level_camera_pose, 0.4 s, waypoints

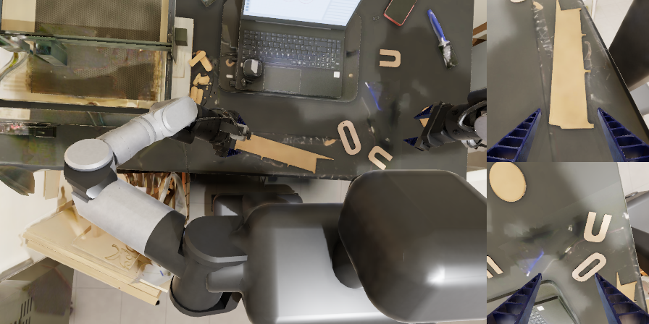R 579 829 104, 0 100 0, -44 0 -90, 74. L 84 956 79, 71 67 -21, -28 0 -96, 79. Camera 992, 9 100 1, 100 -9 0
R645707276500600500456500410074 L521739270571567479472500404079

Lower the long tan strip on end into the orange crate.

R645707276500600500456500410075 L523746270571567479471500404080
